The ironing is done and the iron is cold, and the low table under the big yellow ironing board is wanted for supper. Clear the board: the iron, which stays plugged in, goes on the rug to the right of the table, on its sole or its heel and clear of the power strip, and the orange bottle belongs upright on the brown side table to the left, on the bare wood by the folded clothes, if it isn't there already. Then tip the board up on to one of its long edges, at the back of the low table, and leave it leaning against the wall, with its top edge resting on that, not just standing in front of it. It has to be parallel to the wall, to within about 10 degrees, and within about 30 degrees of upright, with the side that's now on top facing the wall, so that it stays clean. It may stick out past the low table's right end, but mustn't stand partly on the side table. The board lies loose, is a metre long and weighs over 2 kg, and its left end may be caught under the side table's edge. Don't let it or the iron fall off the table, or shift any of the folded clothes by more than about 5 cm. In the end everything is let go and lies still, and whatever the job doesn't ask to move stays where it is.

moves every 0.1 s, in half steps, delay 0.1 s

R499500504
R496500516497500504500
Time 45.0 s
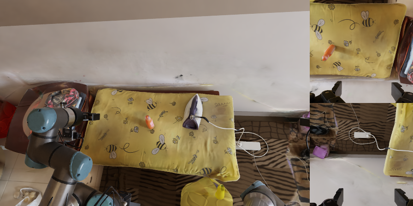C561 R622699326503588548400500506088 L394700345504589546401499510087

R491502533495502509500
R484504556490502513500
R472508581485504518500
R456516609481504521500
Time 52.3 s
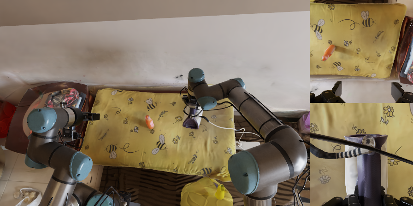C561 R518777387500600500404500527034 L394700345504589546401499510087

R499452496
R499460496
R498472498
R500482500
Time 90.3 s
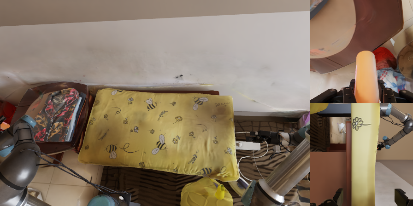C561 R592810349401500513500400500088 L228748363447571547433499426042

L502542500
L502544500
L502546498498500498490
L502542498
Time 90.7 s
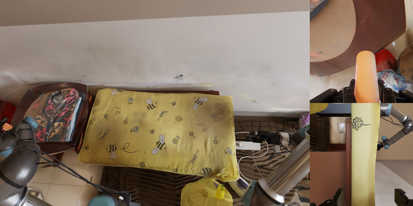C561 R592810349401500513500400500088 L228752363448571547433500426042

L502544498
L500544498498500498490
L500544498
L500542498
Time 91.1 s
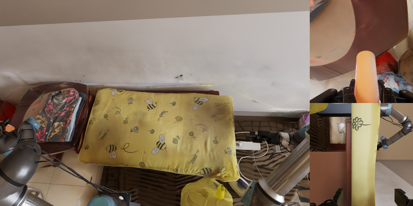C561 R592810349401500513500400500088 L228757363448571547433500426042

L502540498
L502538498498500498490
L502534498
L502532498
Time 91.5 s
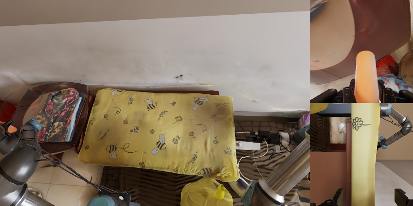C561 R592810349401500513500400500088 L228762363448572547433500426042

L502530498
L502528498
L502522498
L502520500
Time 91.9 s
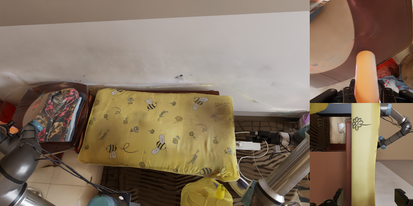C561 R592810349401500513500400500088 L228765363449572546433500426042

L502520500
L502518500
L502518498
L502516498
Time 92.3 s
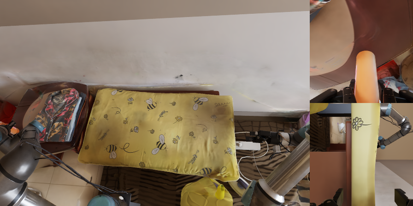C561 R592810349401500513500400500088 L228767363449572546433500426042

L502514498
L502514498
L502512498
L502512500
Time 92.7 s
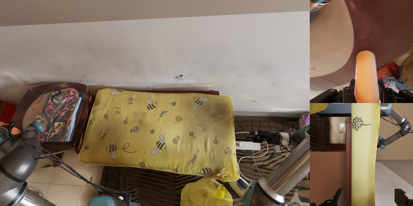C561 R592810349401500513500400500088 L228769363449572546433500426042

L502512500
L502512500
L502512498
L502512498
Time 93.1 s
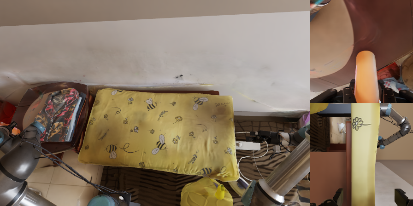C561 R592810349401500513500400500088 L228770363449572546433500426041

L502512498
L502512498
L502512500
L502510500
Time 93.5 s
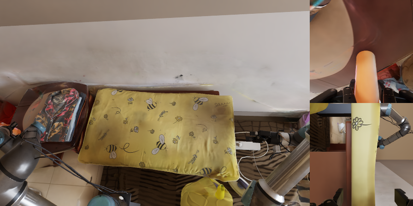C561 R592810349401500513500400500088 L228771363449572546433500426041

L502508500
L502506498
L502504498
L502504498
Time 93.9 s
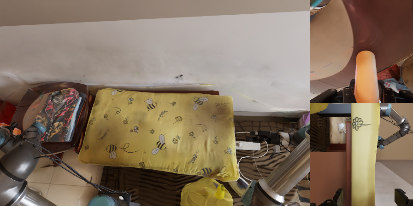C561 R592810349401500513500400500088 L228772363449572546433500426041

L502502500500500498540
L500502500500500498540
L500500500500500498540
L500500500500500500540
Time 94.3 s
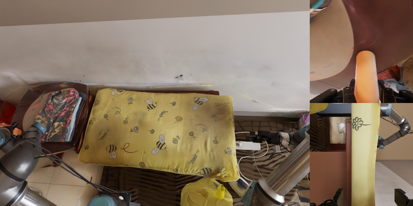C561 R592810349401500513500400500088 L228772363449573546433500426042

L498498500500500500540
L498498500500500500527
L498498500500500500511
L498498500500500500506
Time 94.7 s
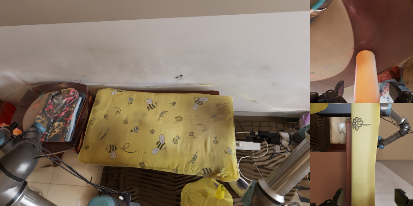C561 R592810349401500513500400500088 L228772363449573546433500426082

L500500500500500500505
hold
hold
hold
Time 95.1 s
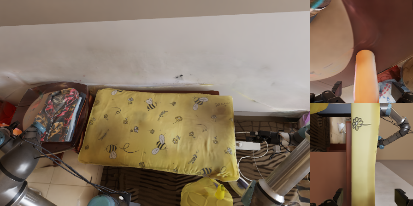C561 R592810349401500513500400500088 L228772363449573546433500426087

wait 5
L507492495
L512482490
L518472484
L519468483
L521466481
L521464481
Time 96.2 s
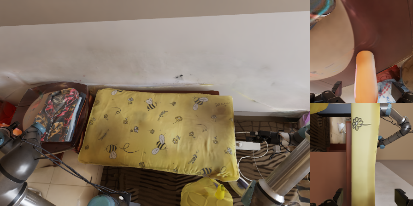C561 R592810349401500513500400500088 L230770361450573546433500426087

L523462479
L521466481
L521466479
L523464479
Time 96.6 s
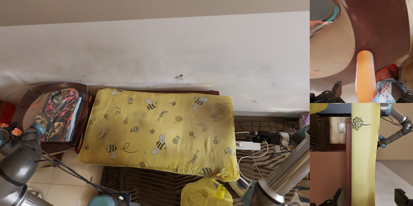C561 R592810349401500513500400500088 L233766359450573546433500426087

L523464479
L521466481
L521464479
L523464479
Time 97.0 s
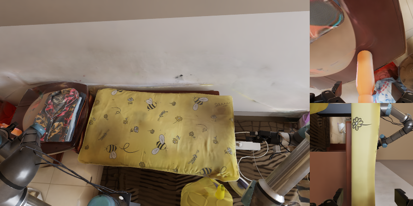C561 R592810349401500513500400500088 L235762356450573546433500426087

L524462477
L521466479
L516474486
L509482491
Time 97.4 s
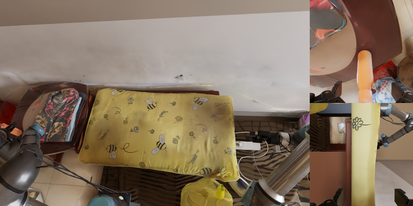C561 R592810349401500513500400500088 L238758354449573546433500426087

L505488495
L503492496
L502494498
L500496498
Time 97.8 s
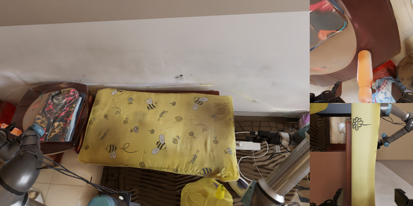C561 R592810349401500513500400500088 L239757353449573546433500426087

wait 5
L500502498
L505506493499498492500
L512514484496494483500
L522522471496490471500
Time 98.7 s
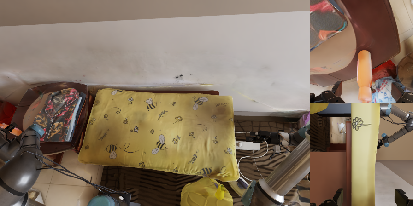C561 R592810349401500513500400500088 L239757352450573546433501426087

L532528458494486459500
L545532444494480447500
L559532430493474436500
L575528418490470428500
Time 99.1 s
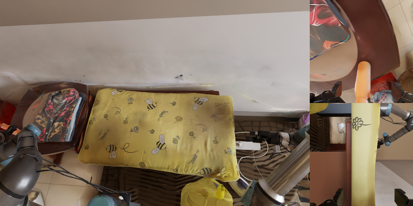C561 R592810349401500513500400500088 L243760348460582542438509422087

L590522406489464422500
L604512398487460419500
L616502394486456417500
L625490393486452417500
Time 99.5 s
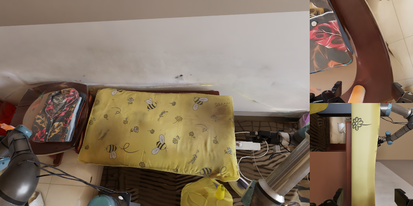C561 R592810349401500513500400500088 L253764337483593534454523414087

L631478394484452417500
L632466400483452421500
L627458407483454425500
L619452416483456433500
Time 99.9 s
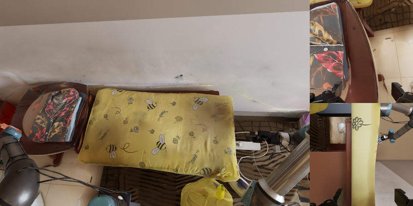C561 R592810349401500513500400500088 L268762324510596527481528406087

L605452428484460441500
L587456444487468454500
L562466461491476466500
L540476475493484479500
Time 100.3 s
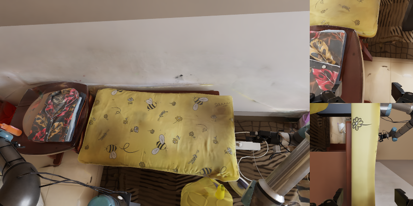C561 R592810349401500513500400500088 L281757315530592524504524403087

L522486487496492487500
L511492494497496493500
L505496497
hold
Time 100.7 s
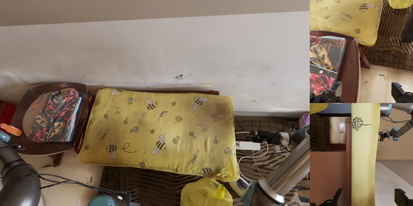C561 R592810349401500513500400500088 L285755312535591523510521403087

hold
L506506499499496496500
L523528495494488483500
L548558487489474464500
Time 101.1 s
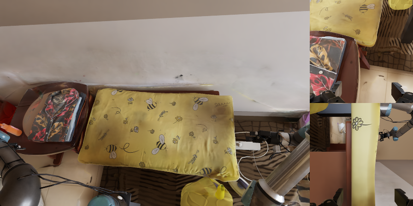C561 R592810349401500513500400500088 L285755312536591523511520403087

L582594478478458440500
L616622468467442418500
L645636462454426398500
L666638459440414382500
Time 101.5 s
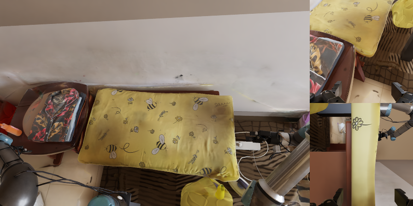C561 R592810349401500513500400500088 L294764310551583523529509405087

L678630459428408368500
L679616461417404359500
L672598468408404355500
L659580475402410354500
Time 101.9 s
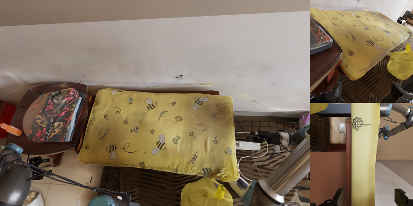C561 R592810349401500513500400500088 L314780305579555529554461426087

L640566482401418358500
L619554487406428367500
L594544491414440380500
L574534495428452401500
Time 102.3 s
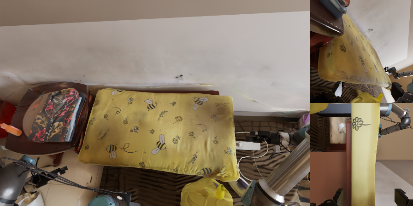C561 R592810349401500513500400500088 L332788303587519545535411470087

L551524497446466425500
L533516499464478452500
L518510499480488473500
L510506499490494486500
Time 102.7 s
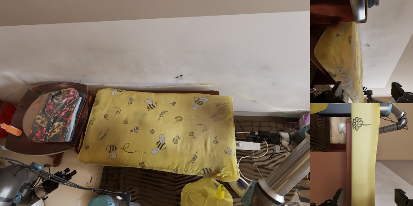C561 R592810349401500513500400500088 L339791302583502556505400497087

L506504499495498493500
L504504499
L504504499
hold
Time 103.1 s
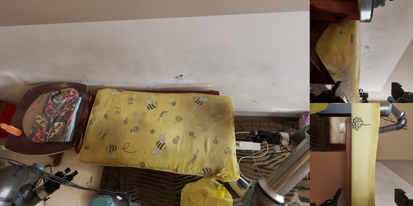C561 R592810349401500513500400500088 L340792302582500558500400500087

hold
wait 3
R488500500 L497510506
R476502501 L495520509
R465502501 L492528513
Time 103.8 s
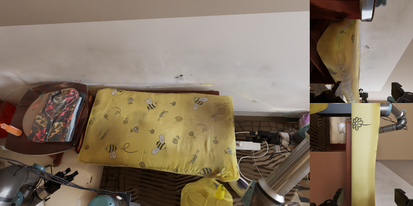C561 R592810349401500513500400500088 L340793302582500558500400500087

R459504502 L491534517
R455502502 L489536519
R453502503 L491538519
R453502503 L489540519
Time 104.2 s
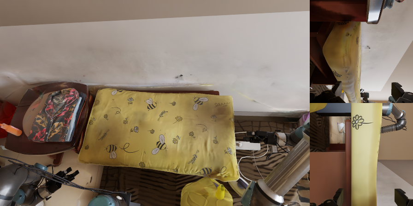C561 R587810350401500513500400500088 L339796304582500558500400500087

R453502503 L491540519
R453502503 L491540519
R453502503 L491540521
R451502503 L493540523
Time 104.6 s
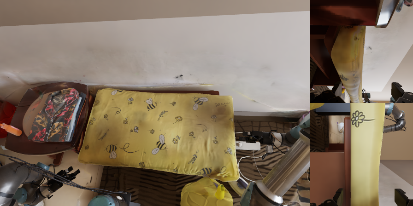C561 R582811350401500513500400500088 L338801306582500558500400500087

R453502503 L493538523
R453500503 L498534526
R453500503 L502530531
R453500503 L505526533
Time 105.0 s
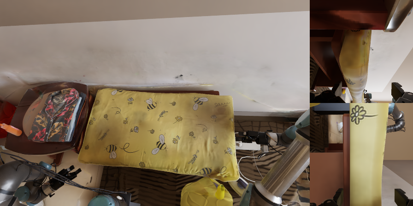C561 R576811350401500513500400500088 L338806308582500558500400500087

R455500504 L507522535
R465500503 L506516527
R475494502 L508510527
R486490502 L508506525
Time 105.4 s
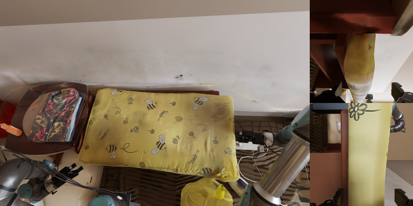C561 R571811351401500513500400500088 L339809312582500558500400500087

R492486501 L510504526
R496484499 L512502526
R498484500 L513502524
R500484500 L513500524
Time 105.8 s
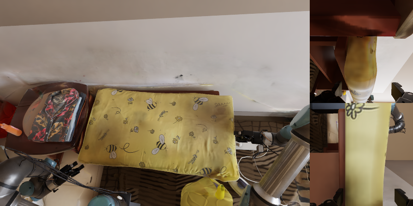C561 R570810351401500513500400500088 L340809315582500558500400500087

R500486500 L509500520
R500488500500500500482 L510500518
R500488500500500500482 L508500517
R500490500500500500482 L508500515
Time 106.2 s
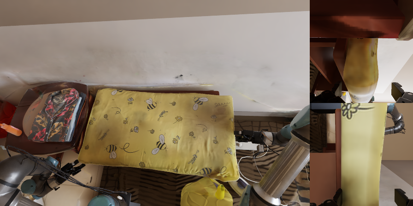C561 R570808351401500513500400500088 L341809317582500558500400500087

R500490500 L506498515
R500490500500500500490 L506498513
R500490500 L506498513
R500492500 L505498511
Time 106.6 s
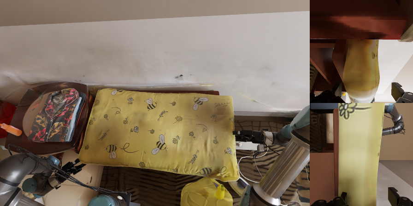C561 R570807351401500513500400500070 L342810319582500558500400500087

R500492500 L505498511
R498494500 L503498510
R498494500 L503498508
R498494500 L503498508
